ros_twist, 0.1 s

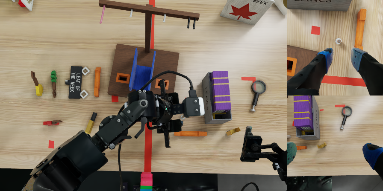R 193 -274 204, 64 -2 -77, -3 -100 0, 95. L 241 -85 75, 3 -50 -87, -100 -8 1, 27. Camera 132 7 822, 22 0 -98, 1 -100 0

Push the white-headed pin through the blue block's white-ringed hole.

right_twist: {linear: {x: 0.000, y: 0.000, z: 0.000}, angular: {x: 0.00, y: 0.00, z: 0.00}}
right_gripper: {position: 0.095}
left_twist: {linear: {x: -0.002, y: -0.001, z: 0.004}, angular: {x: 0.00, y: -0.01, z: -0.04}}
left_gripper: {position: 0.028}
